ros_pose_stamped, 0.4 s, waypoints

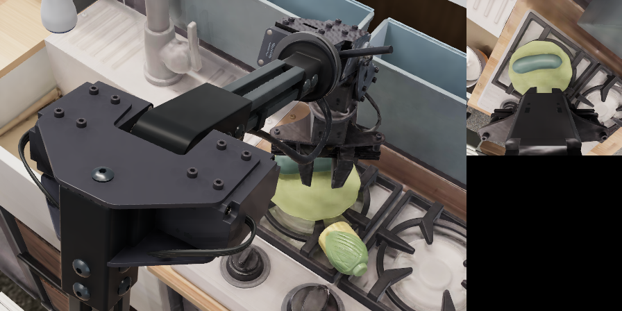R 342 53 71, 0 0 -100, 56 -83 0, 22. Camera -18 -122 594, 49 38 -79, 61 -79 0
pose: {position: {x: 0.3425, y: 0.0531, z: 0.0711}, orientation: {x: 0.956, y: 0.292, z: 0.002, w: 0.000}}
gripper: {position: 0.0219}

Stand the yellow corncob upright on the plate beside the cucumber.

pose: {position: {x: 0.3231, y: 0.0262, z: 0.0729}, orientation: {x: 0.903, y: 0.379, z: 0.170, w: -0.111}}
gripper: {position: 0.0324}
